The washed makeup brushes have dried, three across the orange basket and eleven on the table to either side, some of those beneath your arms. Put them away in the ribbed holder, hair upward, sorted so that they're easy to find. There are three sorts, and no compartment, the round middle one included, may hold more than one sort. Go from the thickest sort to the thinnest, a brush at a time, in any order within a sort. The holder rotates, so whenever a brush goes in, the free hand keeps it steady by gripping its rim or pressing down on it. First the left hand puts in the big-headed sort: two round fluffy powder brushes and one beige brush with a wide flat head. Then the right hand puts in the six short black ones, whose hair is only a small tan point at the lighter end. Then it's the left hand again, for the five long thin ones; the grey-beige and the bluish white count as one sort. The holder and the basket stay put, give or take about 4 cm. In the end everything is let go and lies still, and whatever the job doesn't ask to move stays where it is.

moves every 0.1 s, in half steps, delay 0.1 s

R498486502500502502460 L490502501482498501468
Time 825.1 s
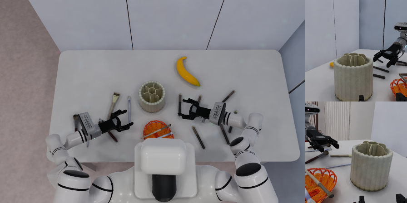C569 R536800357416538538537488592062e580738293 L476796344586525545547496412062e429740278

R496472504498502504460 L480504501464494502468
R480450505497504510460 L472506500452490503478
R469432510497508512469 L470510494444486504494
R447428515499508514481 L462508494438482508500
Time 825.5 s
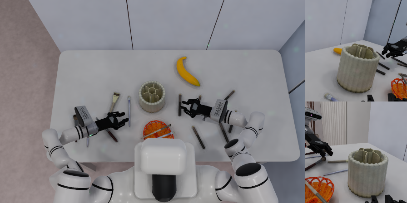C569 R535791360416535542542492591005e574740291 L470797345582541540554467422031e430741275

R429434519497506516500 L459510493433478510500
R413452520497506516500 L457510491433472514500
R415468522499510512500e532530412 L455508491431468518500
R435492518497514512500e524518442 L459506489433464522500e485490515
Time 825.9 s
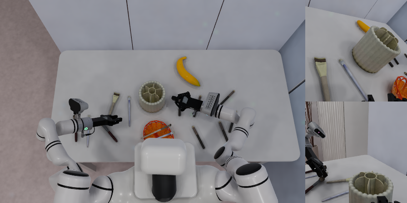C569 R519782363414529542543497590000e569743285 L462799343571565528570440462031e430740275

R457506521497510510500e509504483 L461504486436464526500e484486525
R483522519498506504500 L461502484440460530500
R487524513 L463500484442458532500
R492520507 L473498482448458533500
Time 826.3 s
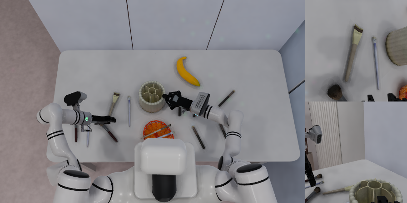C569 R512785366415526546547500588000e571744281 L455799339550586510585449516031e429738282

R496514504 L475498482450458537500
R500510502e518498501 L483496483456460537500
R502508500e522498501 L489496481462464535500e515476551
R512512503 L495496482470470530500e511478541
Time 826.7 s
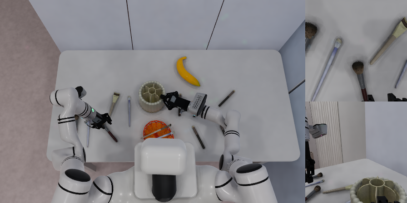C569 R511786366414525545547500588000e573744283 L450799334525596491582484555031e433735292

R510518501 L493494486476474528500
R506518498 L496496496487486517500
R504516498 L502498500496498506500
R504516498
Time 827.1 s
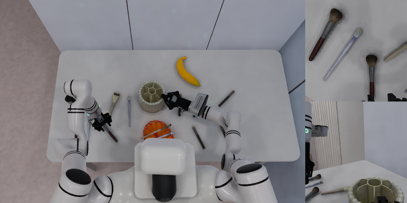C569 R512786367414523546547499588000e574743283 L449799333515597483576500565031e435732297

R504516496
R506516496
R506516496
R504516496
R504516496
R504516496
R504516496
R504516496
R504516496
R504516496
R502508498 L493518509
R500500498 L485536515
L475556524
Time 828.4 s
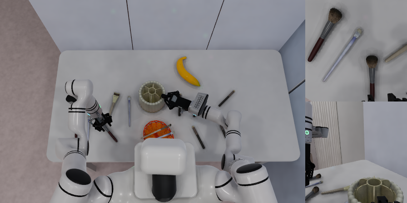C569 R512786367415525546548500588000e574744283 L449802334515597482576500565031e435731298

L470566530
Re516500497 L477558522
Re520498497 L487544515
R510502503 L496530504
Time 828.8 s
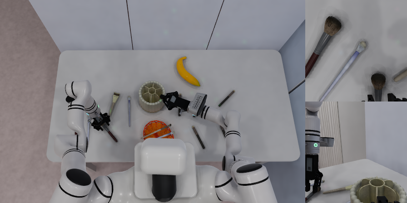C569 R511786367415525546547500588000e575744282 L445814337515597482576500565031e435730300

R504502502 L498518500
L498512500500500500470
L498508500500500498470
L498500502500500500481
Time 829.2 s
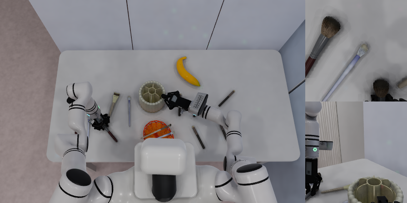C569 R512786367415525546547499588000e576744282 L445817337514597482576501565014e435730300

Re522498499 L498494502500500500488
Re520498499 L498494502500500500488
R508500503 L498498502502500500488
R502502500 Le490498497
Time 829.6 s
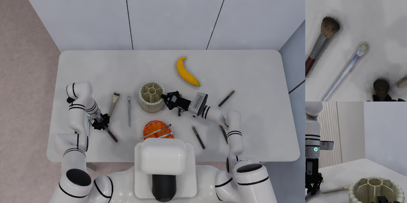C569 R513786367415526547548499588000e578743282 L445816338514597483576500564014e435729300

R494502496 Le490498499
R494500496 L496500498
L494500500
hold
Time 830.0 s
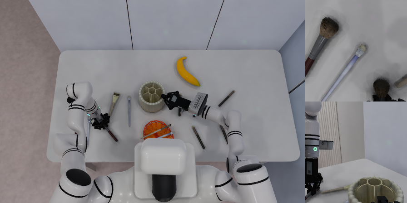C569 R511786367415525546547500588000e578743282 L445816338515597483576500565014e434729300

hold
hold
hold
hold
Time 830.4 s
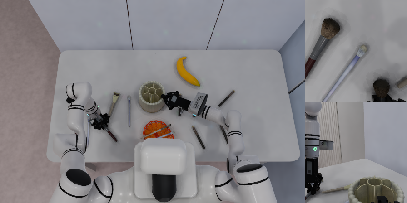C569 R511786367415525546547500588000e579743282 L445816338514597483576500565014e434729300

hold
L498484502
L498468502
L513446517512512499490
L530432528522524497490
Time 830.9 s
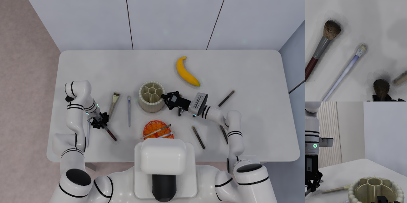C569 R512786367415525546547500588000e579743282 L445810340514598486578498562014e433730299

L550422537534536494490
Re518496501 L563414542540542493490
Re520496501 L575410549546548493490
R506500504 L584406555550552495490
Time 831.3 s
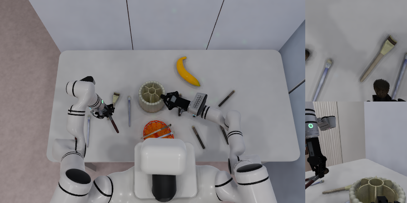C569 R512786367415526546547500588000e580743282 L457792350517598511592481533014e433732295

L590408556554554493490
R496500496 L592410558556556492490e483502489
R496502496 L596418560555554490490e481502487
L594418564557552490490
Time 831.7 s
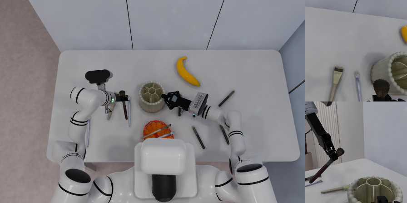C569 R512786367415526546548500588000e581743282 L474775361530589535596472490014e432734293

Re516496501 L598426566557548488490
Re518494501 L606432565557546486490
R506500504 L606454561553540485490
L602470558551536483490
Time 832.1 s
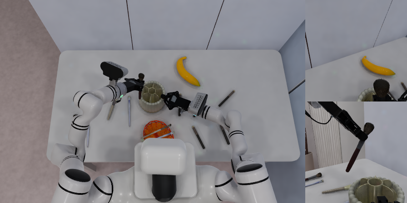C569 R512786367415525546548500588000e583742282 L497759377555562556579483441013e432735290

L585488547543528481490e503512480
L571492538537520482490e497506488
L533498522519508491490
L507498510504500496490
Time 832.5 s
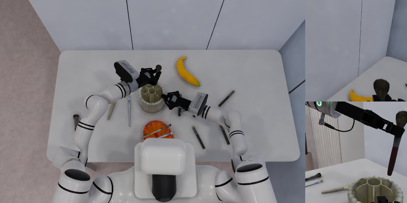C569 R512786367415525546548500588000e583742282 L510758383569543559567493426013e433737287

hold
hold
hold
hold
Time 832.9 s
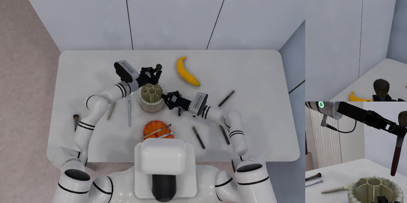C569 R512786367415525546548500588000e583742282 L511758384569542559567492426013e433737287

R502504500 L502508498
R502508500 L500516498
R502508500 L499546492
R502508498 L497568490e491506483
R502508498 L497586488e491504483
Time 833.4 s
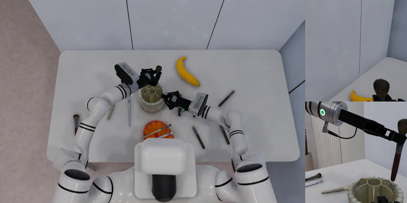C569 R512786367415525546547499588000e583742282 L511766383570541559566493426013e434738285

R502508498 L490586495
R502508498e512496501 L490572495
R502508498e514496503 L501554490
R506508502 L504526496
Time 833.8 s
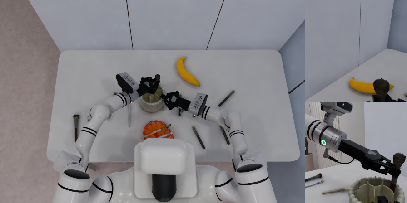C569 R511786366414524545547500588000e584742282 L510780382569541559567494426013e433739283

R508508503 L502512498e486494507
R502508498 L500504500498500500523e481492509
R502508498 L494508502498500502523
R502508498 L496500502500498502519
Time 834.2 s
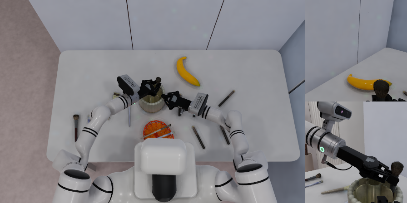C569 R512786367415524546547500588000e584741283 L510783381569542558567492426031e433739283

R502508498 L500496500500500500505
R502508498 L493496492
R502508498 L483502489e474494494
R502508498e514494503 L469494478e459492481
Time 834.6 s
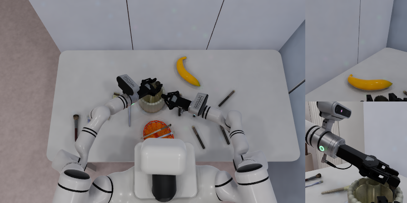C569 R512786367415524546547500588000e585741283 L510782380570542558567492426035e430738282

R502508498e516494503 L456486471
R502502500 L431488462492494505500
R502498502 L417498455483492509500
L393506457477490516495
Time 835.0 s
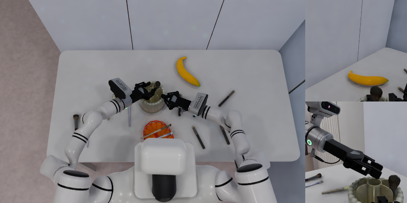C569 R512786367415525546548500588000e586741283 L499778373567546558569488429035e420736276

L383514453471488516495
L371520452467482518500
L366526449461480521500
L362532447460478525500
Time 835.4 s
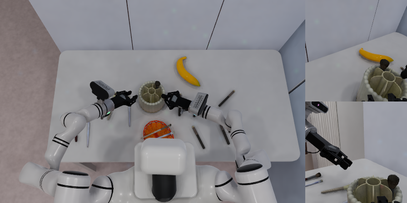C569 R512786367415526546548500588000e587741283 L478781364557563552577480440031e409729272

L362532447458474527500e464462498
L364534445458474527500e472466508
L368534444458472527500
Re512494503 L372534448458470527500
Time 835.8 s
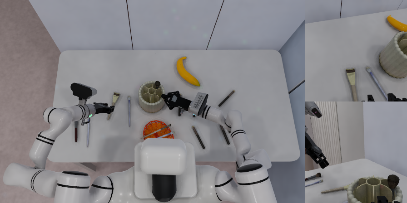C569 R512786367415526546548500588000e587740283 L448789351533588535592479467031e401721274

Re512494505 L377530452458472527500
R502500504 L387528455460472527500
L397526459462472525500
L409522464465476522500e513490545
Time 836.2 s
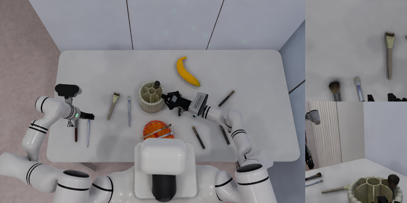C569 R512786367415526546547500588000e588740283 L425796341511599511599490492031e399714281

L420520467469478522500e519494545
L446516475475482516500
L459512481479484513500
L480506493488492507500
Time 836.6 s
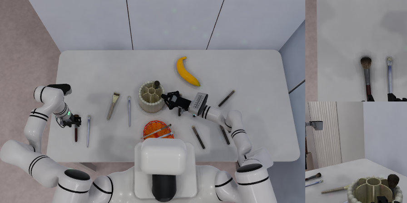C569 R512786367415525546548500588000e588740283 L411799335498600492600502508031e402712289

hold
hold
hold
hold
